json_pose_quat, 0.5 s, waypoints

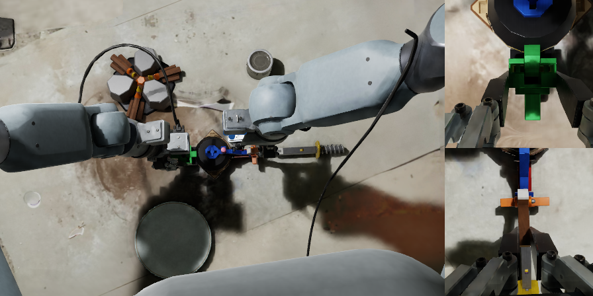R 336 -107 78, -3 -1 -100, 99 -10 -3, 11. L 355 75 33, -3 -43 -90, -100 9 0, 42. Camera 117 19 1204, 20 -3 -98, -14 -99 0
{"right": {"position": [0.336, -0.107, 0.078], "rotation": [0.007, -0.742, -0.670, 0.015], "gripper": 0.011}, "left": {"position": [0.355, 0.075, 0.033], "rotation": [0.161, 0.659, -0.719, 0.150], "gripper": 0.042}}

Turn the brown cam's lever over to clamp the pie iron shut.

{"right": {"position": [0.340, -0.103, 0.081], "rotation": [-0.014, -0.736, -0.676, 0.031], "gripper": 0.008}, "left": {"gripper": 0.000}}
